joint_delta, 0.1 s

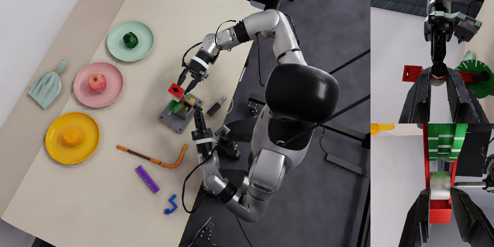R joints -86 -68 96 1 -93 19 -42, 306 -21 181, 18 96 -23, -98 19 -1, 24. L joints 2 28 -6 -29 45 -35 -10, 235 23 176, 56 -81 18, -4 -24 -97, 15. Camera 153 304 972, 12 -27 -96, -91 -40 0

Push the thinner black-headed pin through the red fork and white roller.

R500500500500500500500476 L491500496504495505494485
